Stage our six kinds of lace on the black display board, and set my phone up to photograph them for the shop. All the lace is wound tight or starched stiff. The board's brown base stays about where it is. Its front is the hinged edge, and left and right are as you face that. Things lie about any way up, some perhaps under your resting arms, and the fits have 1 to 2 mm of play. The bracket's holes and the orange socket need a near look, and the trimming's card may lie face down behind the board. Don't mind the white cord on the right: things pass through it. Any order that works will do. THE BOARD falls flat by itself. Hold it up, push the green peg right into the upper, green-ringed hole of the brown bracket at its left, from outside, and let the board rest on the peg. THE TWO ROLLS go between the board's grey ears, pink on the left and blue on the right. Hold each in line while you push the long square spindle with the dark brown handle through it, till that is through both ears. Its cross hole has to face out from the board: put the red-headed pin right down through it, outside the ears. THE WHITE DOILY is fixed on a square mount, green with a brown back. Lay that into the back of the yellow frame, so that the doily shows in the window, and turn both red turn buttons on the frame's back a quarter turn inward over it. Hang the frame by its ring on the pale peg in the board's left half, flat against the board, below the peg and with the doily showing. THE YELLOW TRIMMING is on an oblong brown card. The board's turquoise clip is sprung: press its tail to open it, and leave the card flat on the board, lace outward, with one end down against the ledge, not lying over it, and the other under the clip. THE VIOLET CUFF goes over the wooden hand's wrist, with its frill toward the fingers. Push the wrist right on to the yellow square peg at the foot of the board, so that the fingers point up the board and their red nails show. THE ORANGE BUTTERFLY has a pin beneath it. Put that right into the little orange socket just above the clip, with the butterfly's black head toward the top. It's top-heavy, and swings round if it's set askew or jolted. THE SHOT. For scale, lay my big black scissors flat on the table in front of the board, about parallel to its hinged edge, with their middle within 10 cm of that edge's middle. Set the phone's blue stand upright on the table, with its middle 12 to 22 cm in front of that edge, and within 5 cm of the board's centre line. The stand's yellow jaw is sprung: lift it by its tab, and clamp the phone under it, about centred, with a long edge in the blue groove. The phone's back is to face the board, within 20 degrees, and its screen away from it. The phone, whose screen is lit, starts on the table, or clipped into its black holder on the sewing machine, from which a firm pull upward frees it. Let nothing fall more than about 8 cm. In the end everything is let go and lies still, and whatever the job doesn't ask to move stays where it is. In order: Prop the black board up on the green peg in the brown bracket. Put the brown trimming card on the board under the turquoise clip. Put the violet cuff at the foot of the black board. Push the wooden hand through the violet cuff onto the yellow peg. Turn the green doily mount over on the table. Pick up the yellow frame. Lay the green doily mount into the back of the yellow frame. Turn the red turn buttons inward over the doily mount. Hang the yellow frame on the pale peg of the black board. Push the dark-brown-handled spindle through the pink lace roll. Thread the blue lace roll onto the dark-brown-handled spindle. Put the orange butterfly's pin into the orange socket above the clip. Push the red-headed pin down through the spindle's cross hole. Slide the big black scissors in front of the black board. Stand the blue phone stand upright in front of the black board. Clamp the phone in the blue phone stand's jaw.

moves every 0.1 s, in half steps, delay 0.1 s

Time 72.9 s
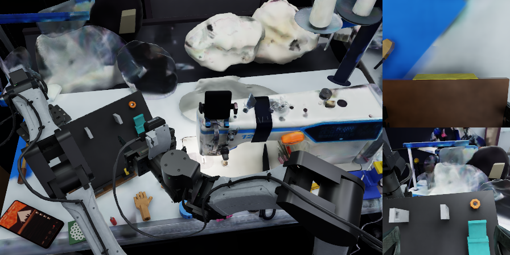C555 R469651358440501580579513559082 L392701386481597515566501575089

R557456464474476530500 L526382482508502503490
R555450466476478530500 L529360486514504505490
R547454468478480530500 L533354489516504505490
R530474474482482521500 L531388490512504503490
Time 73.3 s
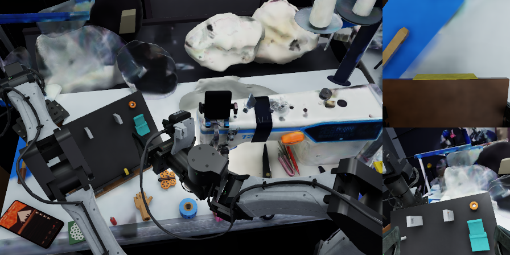C555 R479644354433500575571530564082 L394690384480597516566501575089

R532480476482482519500 L537402487512504501490
R540480477482482521500 L541406483512506499490
R552474472480482522500 L548392478514506499490
R538470477484484521500 L540402481514506501490
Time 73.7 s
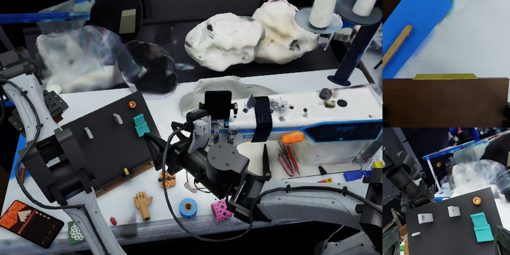C555 R485641351429500570564541565082 L398679382480596521568498574089

R538470477484484521500 L546402480514506499490
R544480475482482521500 L554410476512504497490
R558486473480480521500 L563410471513506493490
R542484477484484519500 L552428476510504495490
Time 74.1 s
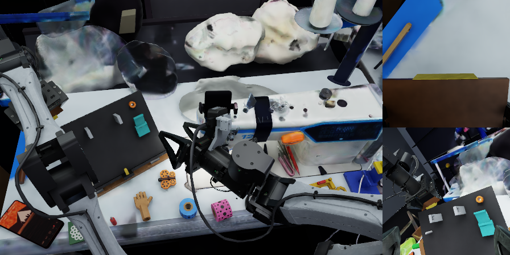C555 R493638349425498566555552565082 L403667380481595526569494572089

R536482475486482519500 L556424474515502493490
R536488475482480519500 L561426471515502491490
R548490472480478521500 L571420466515502487490
R538486477484484519500 L558428475515502491490
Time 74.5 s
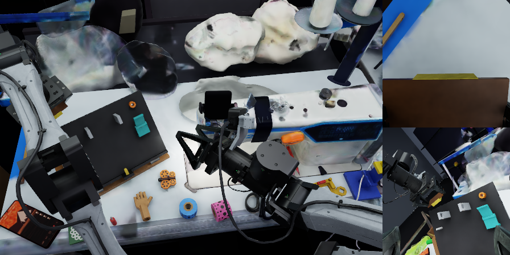C555 R501636347422495562546562564082 L410658377485594531570488571089

R532488472486482519500 L563428471515500487490
R532496472482480519500 L571436466515500483490
R542496471480478521500 L581434460514500479490
R534490477485482517500 L569442467513502485490
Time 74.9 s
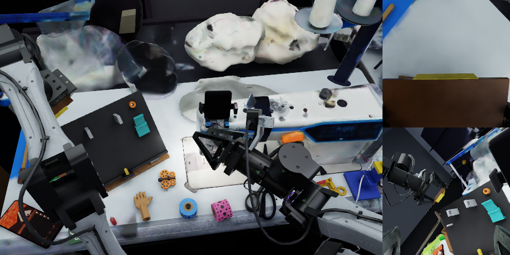C555 R509635344419492558537570561082 L417650373490593536569480570089

R528490472486480519500 L571438468515502483490
R528498472484478519500 L575444462514500479490
R536502471482476521500 L586442455512500475490
R528490474488480519500 L571450464512500481490
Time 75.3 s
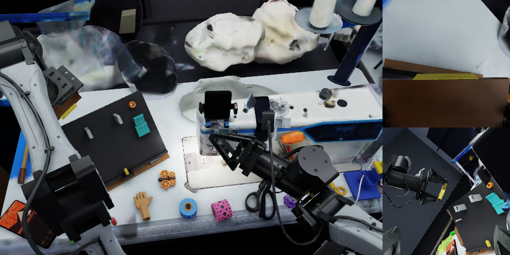C555 R516635343417489554527578557082 L426643369498591541567471568089

R524484470490478521500 L575450460512500479490
R525486468488478523500 L580452456510500477490
R533490468486478525500 L590450451510500473490
R524486474490482521500 L575456460510502477490
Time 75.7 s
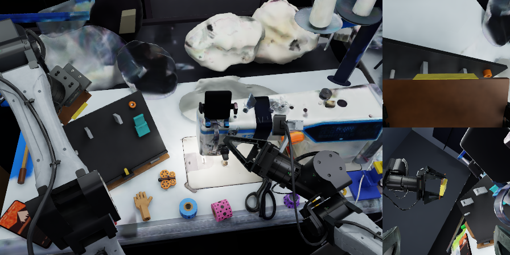C555 R521637341415486550516584551082 L435637364506589545564462567089

R512482475494480520500 L580458458508502475490
R506480478494480520500 L582462458506500470490
R505482482492480521500 L596464453505502464490
R505482486495486518500 L579468460506502470490
